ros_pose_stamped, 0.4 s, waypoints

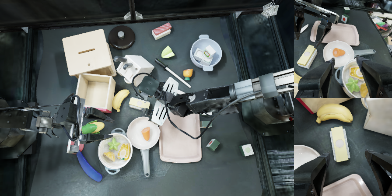R 55 -33 64, 28 54 -79, 88 -48 -2, 60. L -39 92 145, -15 -91 -38, -98 8 20, 38. Camera -97 -12 714, 24 -3 -97, -9 -100 1
right_pose: {position: {x: 0.0550, y: -0.0326, z: 0.0640}, orientation: {x: -0.816, y: -0.480, z: -0.273, w: 0.170}}
right_gripper: {position: 0.0602}
left_pose: {position: {x: -0.0392, y: 0.0917, z: 0.1446}, orientation: {x: 0.601, y: -0.572, z: 0.312, w: 0.462}}
left_gripper: {position: 0.0385}

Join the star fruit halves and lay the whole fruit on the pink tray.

right_pose: {position: {x: 0.0786, y: -0.0796, z: 0.0805}, orientation: {x: -0.910, y: -0.278, z: -0.284, w: 0.121}}
left_pose: {position: {x: -0.0370, y: 0.0619, z: 0.1246}, orientation: {x: 0.761, y: -0.497, z: 0.196, w: 0.369}}
left_gripper: {position: 0.0372}
